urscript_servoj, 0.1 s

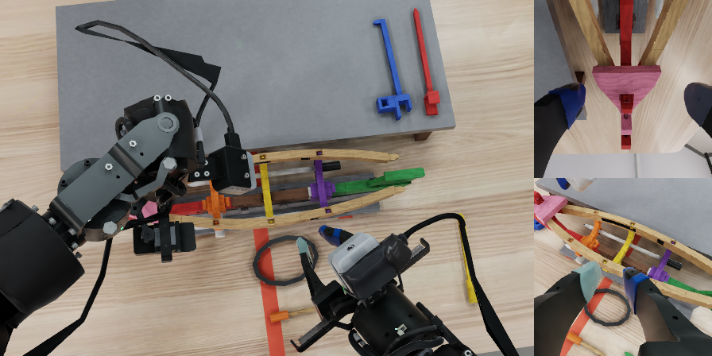R joints -14 41 -45 114 23 -22 2, 233 -48 168, 78 45 -43, 50 -87 -1, 21. L joints -60 -23 79 72 -53 -39 84, 305 118 126, -3 18 -98, -100 -2 3, 80. Camera 130 14 824, 26 -3 -97, -12 -99 0
servoj([-0.2420, 0.7089, -0.7779, 1.9926, 0.4011, -0.3915, 0.0379]) # right
rq_move(200) # right
servoj([-1.0423, -0.3944, 1.3778, 1.2510, -0.9187, -0.6739, 1.4605]) # left
rq_move(49) # left

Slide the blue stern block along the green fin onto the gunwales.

rq_move(199) # right
servoj([-1.0498, -0.5226, 1.3188, 1.4369, -0.9343, -0.5592, 1.4625]) # left
rq_move(46) # left
